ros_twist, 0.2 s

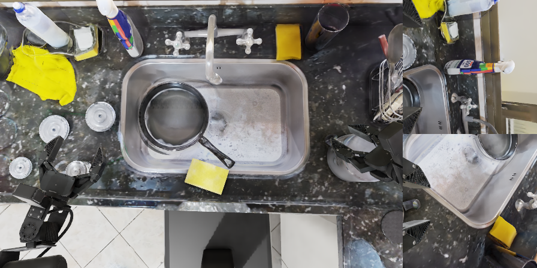R 379 -324 306, 49 32 -81, 61 -79 6, 50. L 373 341 324, 93 -23 -28, -24 -97 0, 108. Camera 291 -3 1017, 13 6 -99, 0 -100 -6

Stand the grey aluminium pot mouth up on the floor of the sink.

right_twist: {linear: {x: 0.009, y: 0.004, z: -0.019}, angular: {x: -0.37, y: 0.54, z: 0.30}}
right_gripper: {position: 0.050}
left_twist: {linear: {x: 0.000, y: 0.000, z: 0.000}, angular: {x: 0.00, y: 0.00, z: 0.00}}
left_gripper: {position: 0.108}
